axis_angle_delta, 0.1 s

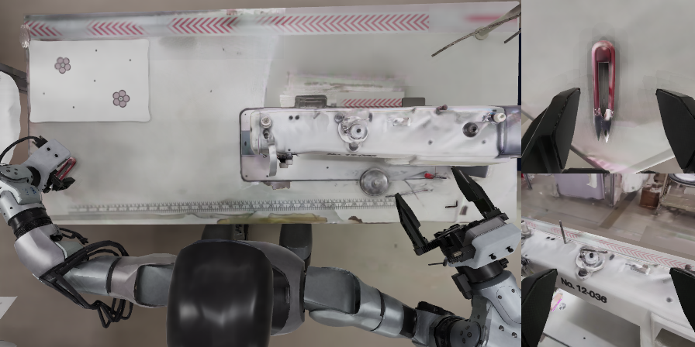R 174 -264 322, 85 44 -29, 45 -89 -3, 82. L 162 462 35, 8 2 -100, -64 -76 -6, 56. Camera 198 -35 768, -3 2 -100, 3 -100 -3

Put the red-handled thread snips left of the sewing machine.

left position: 0.3 0.6 0.6; rotation: 0.81 -0.58 0.13 1.3; gripper: 5.5
